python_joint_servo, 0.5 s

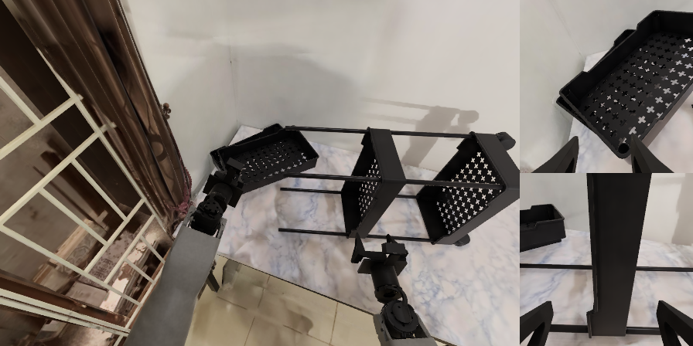R joints 31 -4 1 112 -4 0 -7, 454 -244 156, 98 -8 -17, -8 -100 0, 80. L joints 0 15 -14 -102 -7 31 7, 637 153 206, 89 -19 -41, -33 -89 -32, 41. Torso joints -205. Base. Head 0 52. Camera 162 59 833, 61 1 -79, -1 -100 -2
right.servo_j([0.535, -0.075, 0.019, 1.947, -0.074, -0.008, -0.122])
right.gripper.move(0.080)
left.servo_j([-0.005, 0.264, -0.251, -1.778, -0.128, 0.548, 0.118])
left.gripper.move(0.041)
torso.move(-0.205)
base.move(0.000, 0.000, 0.000)
head.move(0.000, 0.916)

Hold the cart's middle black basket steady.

right.servo_j([0.533, -0.075, 0.019, 1.946, -0.076, -0.008, -0.122])
left.servo_j([0.069, 0.280, -0.315, -1.724, -0.154, 0.613, 0.190])
left.gripper.move(0.043)
